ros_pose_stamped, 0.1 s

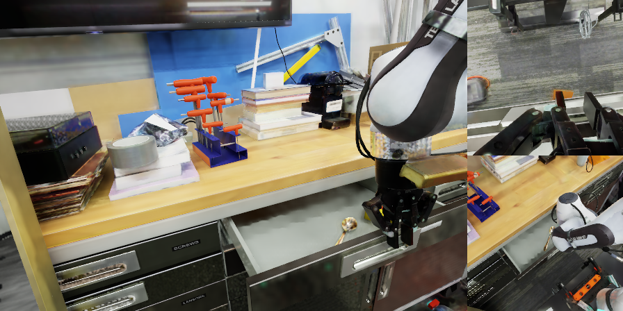R 348 0 267, -18 -2 -98, 12 99 -4, 27. Camera 89 381 598, 91 -23 -35, -27 -96 -8
pose: {position: {x: 0.3482, y: -0.0003, z: 0.2667}, orientation: {x: -0.061, y: -0.994, z: 0.015, w: 0.092}}
gripper: {position: 0.0273}

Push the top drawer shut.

pose: {position: {x: 0.4103, y: 0.0058, z: 0.2590}, orientation: {x: -0.027, y: -1.000, z: 0.005, w: 0.006}}
gripper: {position: 0.0268}
